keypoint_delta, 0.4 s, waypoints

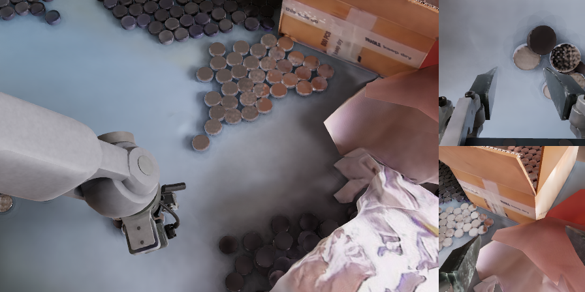R 388 683 392, -15 57 81, 99 3 16, 88. L -117 912 252, 4 99 11, -96 7 -28, 47. Camera 977, 0 92 39, 100 0 0

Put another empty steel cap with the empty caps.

L430515484485481573482492541
